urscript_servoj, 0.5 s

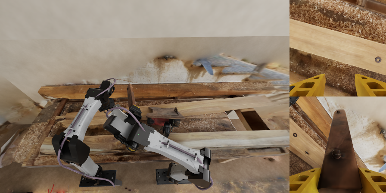R joints 66 81 88 -57 57 -12, 259 7 352, 91 -1 -42, 34 -56 75, 43. L joints -13 98 99 -72 -15 -31, 378 189 225, 35 19 -92, 36 -93 -5, 36. Camera -61 -54 871, 63 -1 -78, -3 -100 0
servoj([1.1438, 1.4086, 1.5422, -0.9898, 0.9901, -0.2114]) # right
rq_move(137) # right
servoj([-0.2247, 1.7191, 1.7254, -1.2623, -0.2591, -0.5368]) # left
rq_move(156) # left

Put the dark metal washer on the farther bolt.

servoj([0.9533, 1.4982, 1.8781, -1.3843, 0.7818, 0.2478]) # right
rq_move(255) # right
servoj([-0.2659, 1.9194, 1.8490, -1.3006, -0.1407, -0.4639]) # left
rq_move(157) # left
